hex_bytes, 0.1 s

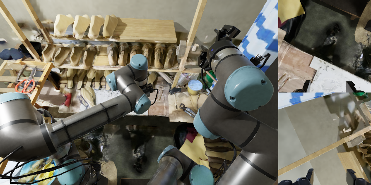R 238 358 453, 12 35 93, -48 84 -26, 59. L -6 801 502, 0 100 4, -94 1 -35, 65. Camera 1047, -1 83 56, 100 1 0

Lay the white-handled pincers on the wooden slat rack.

8008008008008008005247FB803800800800800431
